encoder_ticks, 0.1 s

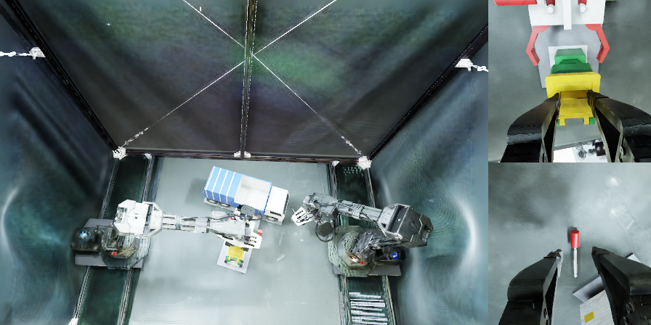R joints -34 -9 49 2 52 -158, 124 -272 55, -5 -3 -100, -56 83 0, 30. L joints -1 24 -14 0 80 -77, -15 7 142, -1 1 -100, -25 -97 0, 30. Camera -218 11 1257, 44 -2 -90, 3 -100 3
1665,1944,2610,2071,2642,255,30,2041,2319,1890,2044,2961,1171,30

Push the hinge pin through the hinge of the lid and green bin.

1662,1981,2626,2078,2595,244,29,2041,2319,1890,2044,2961,1171,0
